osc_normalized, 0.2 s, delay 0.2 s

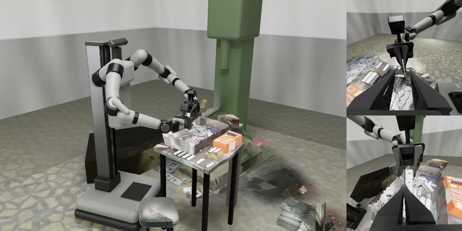R 441 -16 184, -15 98 -14, 99 14 -8, 1. L 443 20 207, 0 -97 -24, -100 0 -1, 35. Camera 985 -1639 832, -34 88 -34, 93 36 0

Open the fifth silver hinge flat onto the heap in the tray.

[-0.002, -0.001, -0.005, -0.010, 0.043, 0.060, 1.00, -0.005, 0.010, -0.009, 0.003, -0.060, -0.105, 0.20]
